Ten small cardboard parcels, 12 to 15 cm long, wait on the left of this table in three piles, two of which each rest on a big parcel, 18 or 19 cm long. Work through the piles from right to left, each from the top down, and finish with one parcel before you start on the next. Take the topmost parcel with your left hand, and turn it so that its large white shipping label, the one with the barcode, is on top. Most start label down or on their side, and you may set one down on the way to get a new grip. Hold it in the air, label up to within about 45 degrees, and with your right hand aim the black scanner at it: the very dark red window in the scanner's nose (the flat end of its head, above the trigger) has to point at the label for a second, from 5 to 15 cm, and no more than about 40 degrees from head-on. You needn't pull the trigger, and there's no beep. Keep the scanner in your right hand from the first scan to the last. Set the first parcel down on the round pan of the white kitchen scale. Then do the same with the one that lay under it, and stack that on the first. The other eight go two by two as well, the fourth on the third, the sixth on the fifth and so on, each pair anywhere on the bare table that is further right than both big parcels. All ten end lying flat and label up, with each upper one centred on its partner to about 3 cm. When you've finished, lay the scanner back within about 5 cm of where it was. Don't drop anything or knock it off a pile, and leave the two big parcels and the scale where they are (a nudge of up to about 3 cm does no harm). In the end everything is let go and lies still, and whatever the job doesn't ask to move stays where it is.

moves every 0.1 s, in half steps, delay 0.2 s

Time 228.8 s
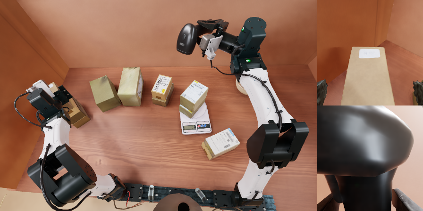C560 R526594383421494561522404518055 L363639354442529577580500560092

L505550492491496493500
L505546492491496493500
L505542490494496495500
L505540490494496495500
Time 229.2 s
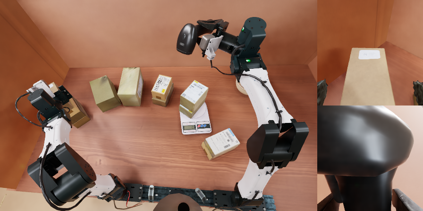C560 R526594383421494561522404518055 L363640354442528577580500560092

L505542490492496495500
L503528494494496495500
L502518496
L500512498
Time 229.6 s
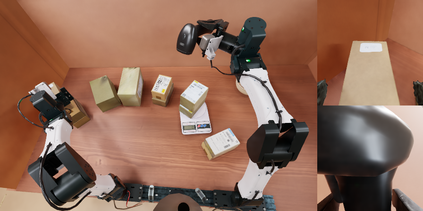C560 R526594383421494561522404518055 L363644353441531575579501561092

L502508498
L502506500
hold
hold
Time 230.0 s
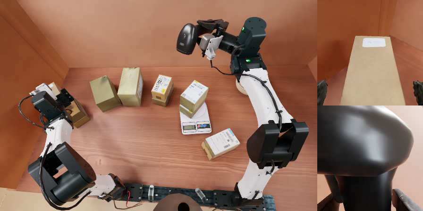C560 R526594383421494561522404518055 L363645352441532574578501562092

hold
L502530502
L502560502
L502572502
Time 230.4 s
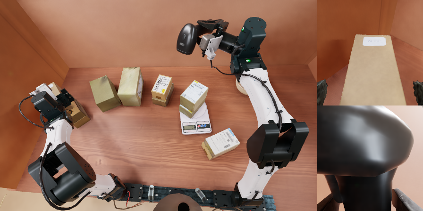C560 R526594383421494561522404518055 L363646352441532574578500563092

L502550502
L502514502
L502490504
L502488504
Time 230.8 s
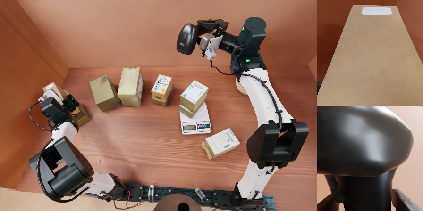C560 R526594383421494561522404518055 L363656352441535573578500563092

L502490504
L502490504
L502490504
L502494502
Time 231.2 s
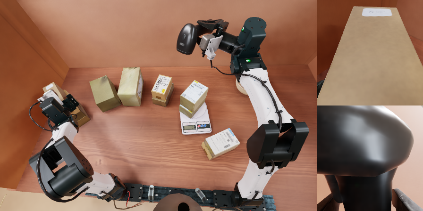C560 R526594383421494561522404518055 L363656352441534573578500563092

L502494502502502500460
L500494500500502500460
L500494500500502500472
L500494500500502500483
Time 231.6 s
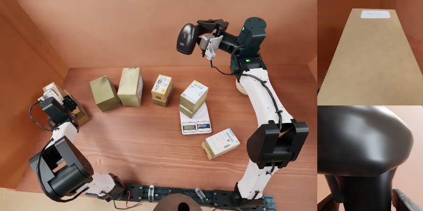C560 R526594383421494561522404518055 L363656353441533574578500562060

L500494500500502500484
L498494500500500500484
L498460500506500505490
L498424500513500509490
L504406500501506508490
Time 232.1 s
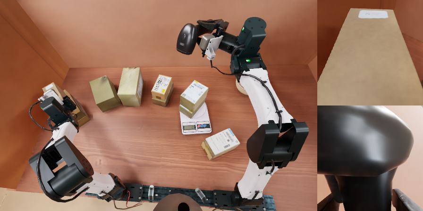C560 R526594383421494561522404518055 L363656352441533574578500562059

L508390501491512507490
L524386502483518508490
L536388503479522510490
L554394497477524512490
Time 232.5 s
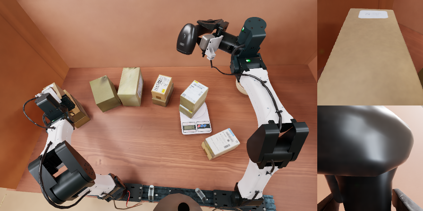C560 R526594383421494561522404518055 L366651350447547570580503559059

L568398496477526514490
L549412504491520515490
L546420500491518515490
L555432489485516511490
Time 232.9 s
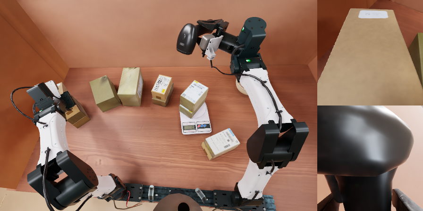C560 R526594383421494561522404518055 L376644348457562566587511548059

L553438489487514511490
L551434490489514513490
L555438481485514511490
L551446482487512511490
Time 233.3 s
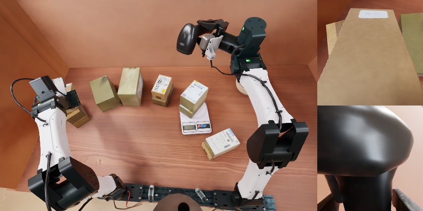C560 R526594383421494561522404518055 L388642343465574557592515537059

L551452484489512511490
L556460475485512509490
L550464478487510507490
L548468478487510507490
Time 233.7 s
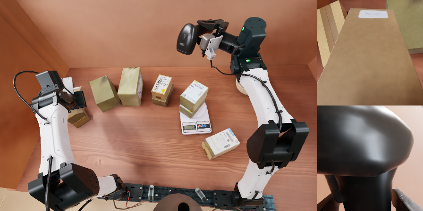C560 R526594383421494561522404518055 L398642338470582548594518527059

L550476472484510505490
L544482476486510505490
L544490476486508503490
L546496472484508503490
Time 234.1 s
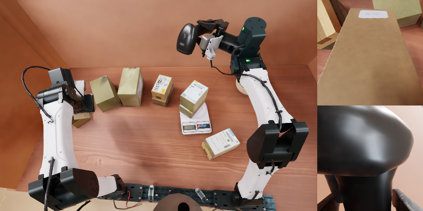C560 R526594383421494561522404518055 L410644332476591535597520515059

L544500474486506503490
L544506476486506501490
L545518468482506500490
L543524468480506500490
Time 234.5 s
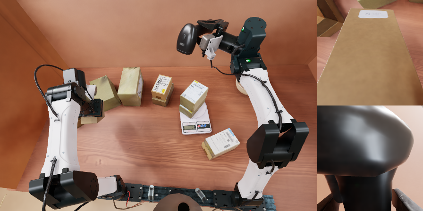C560 R526594383421494561522404518055 L418646326479594525598520506059

L543536466476506498490
L545542464474506496490
L541544468474506496490
L546550470471506494490
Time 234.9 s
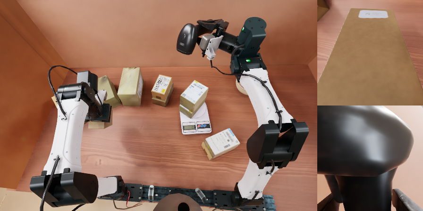C560 R526594383421494561522404518055 L426651320483598513598518498059

L552558469467508493490
L546552472471506492490
L546556474467508491490
L548560472463508489490
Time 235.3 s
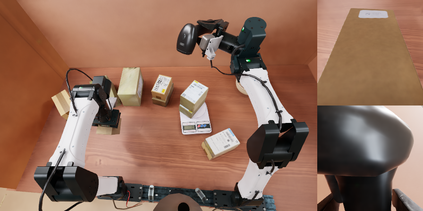C560 R526594383421494561522404518055 L434659314486599497598513489059

L538550479471506490490
L533552481469508489490
L529550482467510489490
L523546484469510491490
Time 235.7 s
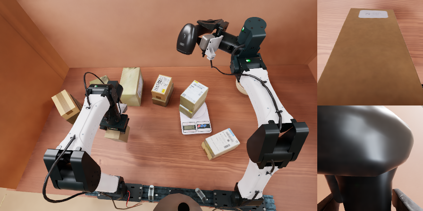C560 R526594383421494561522404518055 L440666311490598482598507483059

L517546487477510492490
L511540491488508495490
L507540493490506495490
L508536495492506497490
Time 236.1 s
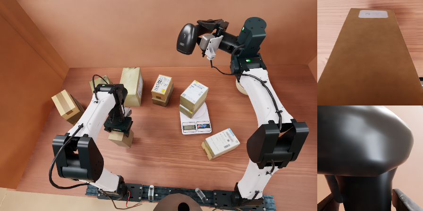C560 R526594383421494561522404518055 L441673310493596472598502480059

L506532496492506497490
L504528496492504497490
L506528496492504497490
L506528496492504497490
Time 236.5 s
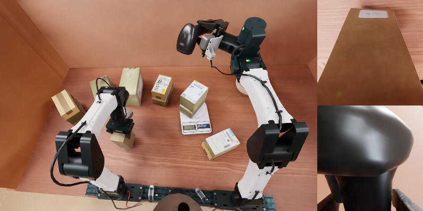C560 R526594383421494561522404518055 L442676310493595471598501479059

L504528496492504497490
L504522496494504497490
L504516496494504499490
L504512496496504498490
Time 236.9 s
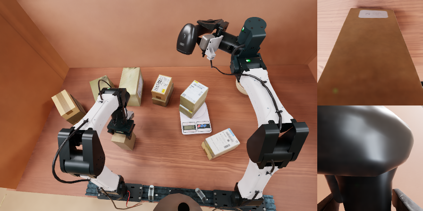C560 R526594383421494561522404518055 L442679310493595469598500479059

L502512496
L502510496
L502510498
L502508498
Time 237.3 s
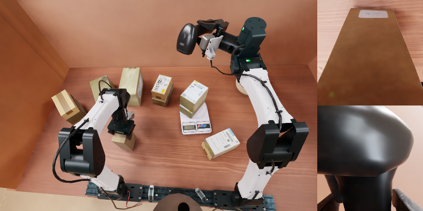C560 R526594383421494561522404518055 L442679309493595469598500478059

L502506498
L502502498
hold
hold
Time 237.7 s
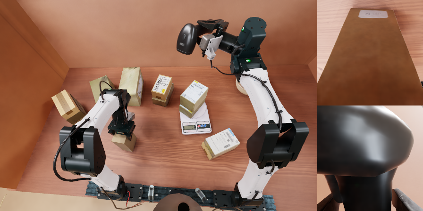C560 R526594383421494561522404518055 L442680309494594468597499477059

L502500500500500500534
L502500500500500500534
L500500500500500500521
hold
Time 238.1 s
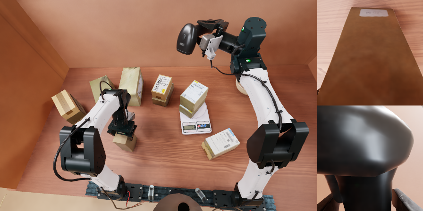C560 R526594383421494561522404518055 L442680309494594468597499477091

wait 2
L500480502512498497500
L500460502524498494500
L500432504537498491500
L501412506549500488500
L501410506547498484500
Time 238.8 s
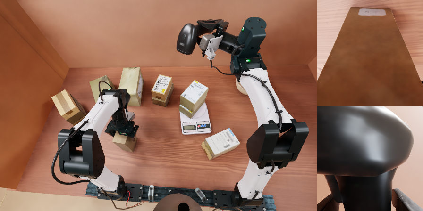C560 R526594383421494561522404518055 L443676309495597475597499477092

L498414504540496480500
L486426503522494470500
L480432504509492461500
L487452509502452472500
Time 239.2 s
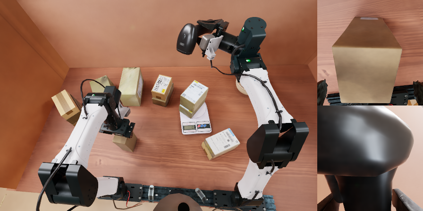C560 R526594383421494561522404518055 L442664308505600494597494479092

L501472512495416484500
L505486510486382495500
L501486508482360502500
L499486508480350506500
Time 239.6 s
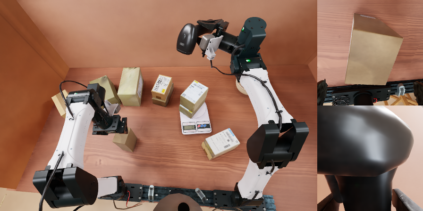C560 R526594383421494561522404518055 L441660309517598494597484517092

L497486508479344508500
L495486508477342508500
L495486508477340508500
L499488506480384498500
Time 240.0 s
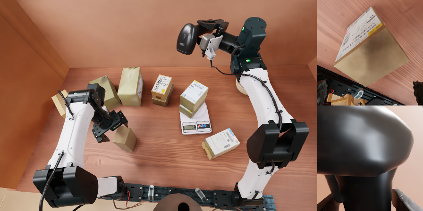C560 R526594383421494561522404518055 L442660309517598494562494578092

L503490506485426485500
L504496506487460471500
L508502505489478463500
L508506505493488466500
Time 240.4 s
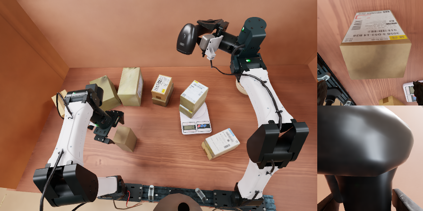C560 R526594383421494561522404518055 L442660309526596491528501596092

L508508505498496474500
L508510499500500480500
L504514498499500484500
L502516500499498486500
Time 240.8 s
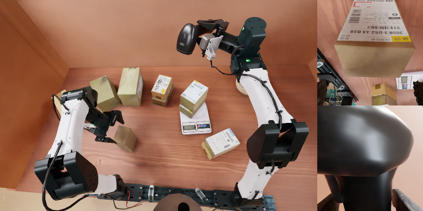C560 R526594383421494561522404518055 L443662309539592489525501597092

L500516500499498486500
L498510502499498490500
L498504502499498494500
hold
